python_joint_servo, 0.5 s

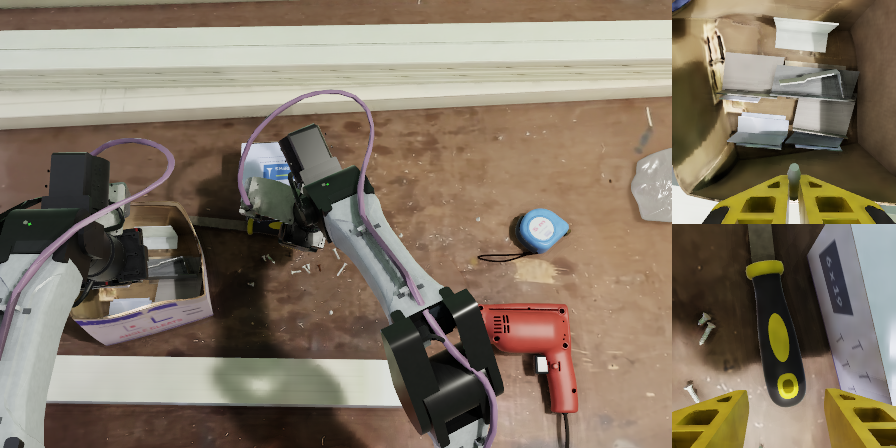R joints 24 126 101 -45 -11 -52, 447 2 66, 23 31 -92, 96 -23 16, 39. L joints -1 98 85 -67 -2 -7, 352 230 159, 19 2 -98, 11 -99 0, 4. Camera 78 -48 995, 36 -1 -93, -3 -100 0
right.servo_j([0.420, 2.195, 1.756, -0.781, -0.192, -0.911])
right.gripper.move(0.039)
left.servo_j([-0.013, 1.704, 1.485, -1.162, -0.027, -0.116])
left.gripper.move(0.004)

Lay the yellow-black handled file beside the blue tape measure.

right.servo_j([0.435, 2.217, 1.804, -0.776, -0.236, -0.956])
right.gripper.move(0.037)
left.gripper.move(0.000)
